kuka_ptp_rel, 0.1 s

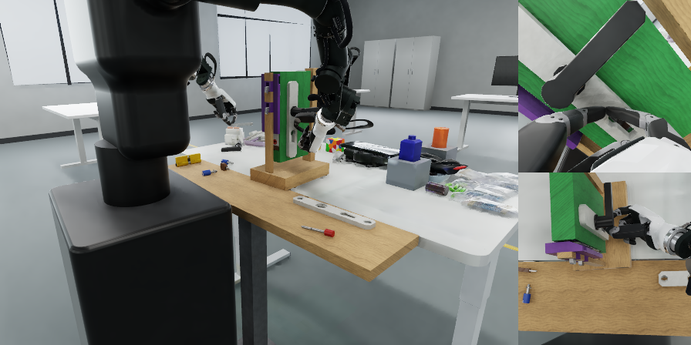R joints 78 -15 -38 59 35 24 5, 435 -16 181, -16 99 0, 70 11 -71, 0, tips -3 126 200, -3 148 204, -13 120 143, -34 125 145, -52 130 146. L joints -80 55 26 -106 47 27 44, 398 296 150, 10 -36 -93, 90 44 -7, 9, tips 11 121 203, 12 151 207, 20 120 144, 41 126 145, 59 131 145. Camera -231 -769 348, 55 78 -30, 81 -58 -1

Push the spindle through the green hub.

L: PTP_REL {A1 -5.48, A2 -1.41, A3 2.71, A4 -1.73, A5 -1.79, A6 -0.85, A7 0.06}
L: GRIP(0.0)
